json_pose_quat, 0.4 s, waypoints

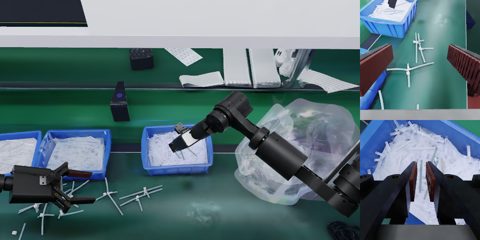R 629 94 88, 38 33 -87, 65 -76 0, 14. L 429 335 142, 27 -78 -57, -95 -33 0, 79. Camera 27 46 973, 63 3 -78, 4 -100 -1
{"right": {"position": [0.629, 0.094, 0.088], "rotation": [0.091, -0.907, -0.333, -0.243], "gripper": 0.014}, "left": {"position": [0.429, 0.335, 0.142], "rotation": [0.269, 0.723, -0.514, 0.376], "gripper": 0.079}}

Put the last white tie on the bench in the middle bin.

{"right": {"position": [0.615, 0.090, 0.096], "rotation": [0.089, -0.912, -0.308, -0.255], "gripper": 0.019}, "left": {"rotation": [0.269, 0.723, -0.513, 0.376], "gripper": 0.081}}
